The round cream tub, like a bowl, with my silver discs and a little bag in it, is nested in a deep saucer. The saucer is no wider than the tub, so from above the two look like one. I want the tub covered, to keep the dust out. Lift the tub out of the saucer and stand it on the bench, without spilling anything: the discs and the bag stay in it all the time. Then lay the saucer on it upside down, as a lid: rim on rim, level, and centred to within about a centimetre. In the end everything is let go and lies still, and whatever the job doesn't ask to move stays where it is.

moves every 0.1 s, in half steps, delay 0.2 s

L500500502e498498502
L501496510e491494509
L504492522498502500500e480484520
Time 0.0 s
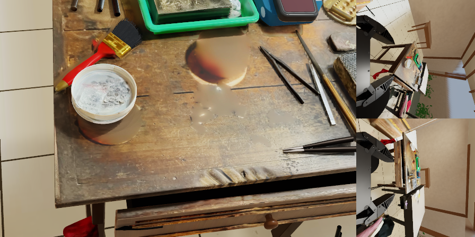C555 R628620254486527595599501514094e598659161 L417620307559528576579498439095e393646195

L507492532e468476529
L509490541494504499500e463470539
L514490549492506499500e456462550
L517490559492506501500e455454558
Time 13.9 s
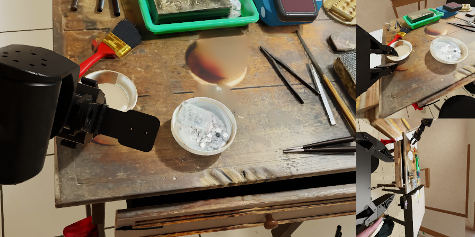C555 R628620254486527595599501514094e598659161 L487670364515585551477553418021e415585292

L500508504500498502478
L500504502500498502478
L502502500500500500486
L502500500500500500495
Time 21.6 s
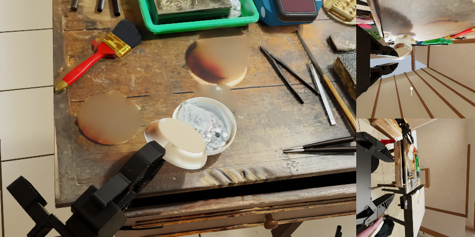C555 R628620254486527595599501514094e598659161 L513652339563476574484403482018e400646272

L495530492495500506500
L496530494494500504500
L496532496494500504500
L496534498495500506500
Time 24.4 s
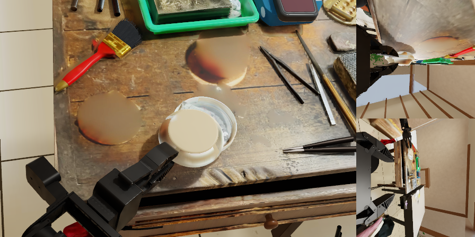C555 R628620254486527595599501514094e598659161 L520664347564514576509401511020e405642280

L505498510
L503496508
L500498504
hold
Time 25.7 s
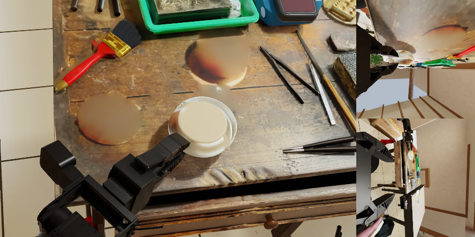C555 R628620254486527595599501514094e598659161 L524663351563521575514402516020e409640284

L489516489485500513513
L487512485485500513510
L491506489491500509500
L496506496485500513500
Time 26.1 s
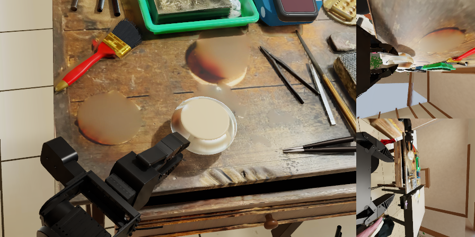C555 R628620254486527595599501514094e598659161 L523666350561532572521405525031e410638286

L498508500478500520500
L507490509489500509500
L511486517
L507498509
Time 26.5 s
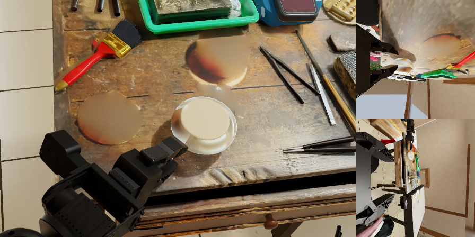C555 R628620254486527595599501514094e598659161 L523667350558546568529411535032e411635288

L507496509
L507496509
L505494510
L505494510
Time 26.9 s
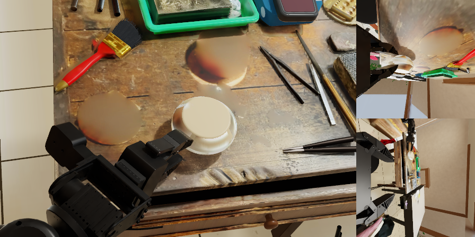C555 R628620254486527595599501514094e598659161 L525666351558545568529411535032e413635289

L507494509
L504496506
L491486491
L480474480
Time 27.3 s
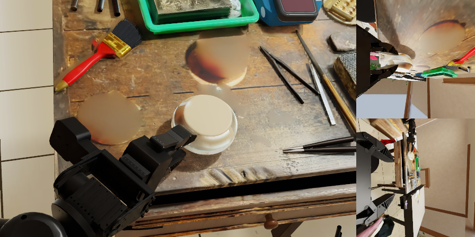C555 R628620254486527595599501514094e598659161 L526665353558545568529411535032e413634290

L487478485
L496490496
hold
hold
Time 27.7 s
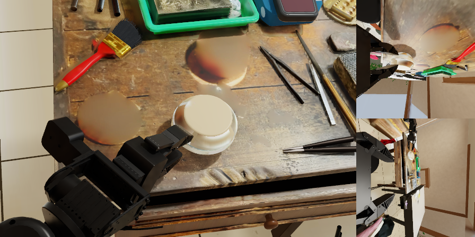C555 R628620254486527595599501514094e598659161 L524662350558546568529411535032e411633289

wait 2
L482470475500502500513
L462440453500502500513
L462416453502500500540
L469412460502500500538
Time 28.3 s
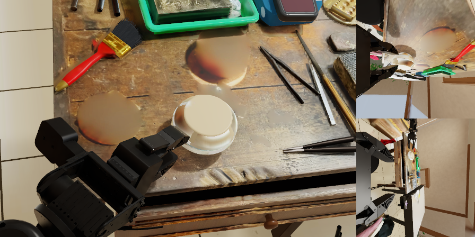C555 R628620254486527595599501514094e598659161 L519657346558546567530411536041e408630288

L480424472504500498540
L484440479502500498526
L493470489500500500515
L498484500502500500506
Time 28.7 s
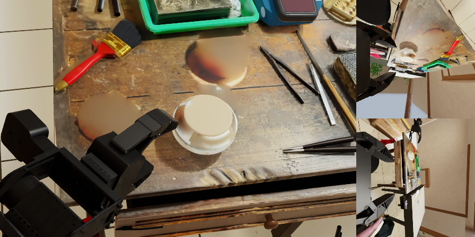C555 R628620254486527595599501514094e598659161 L514643339558546567530411536088e403624287

L500500500
hold
hold
hold
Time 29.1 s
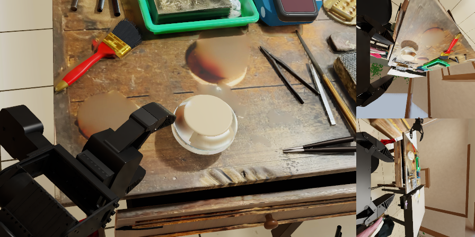C555 R628620254486527595599501514094e598659161 L514641339558546568530411535094e403623287

hold
hold
hold
hold
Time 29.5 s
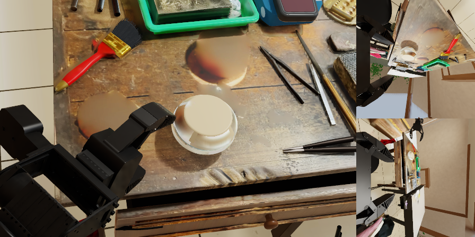C555 R628620254486527595599501514094e598659161 L514641339558546568530411535094e402623286

hold
hold
hold
hold
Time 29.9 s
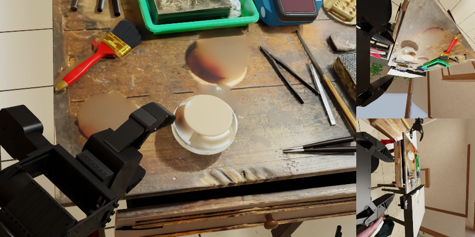C555 R628620254486527595599501514094e598659161 L514641339558546568530411535094e402623286

hold
hold
hold
hold
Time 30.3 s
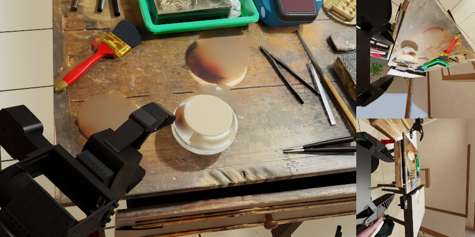C555 R628620254486527595599501514094e598659161 L514641339558546568530411535094e402623286

done
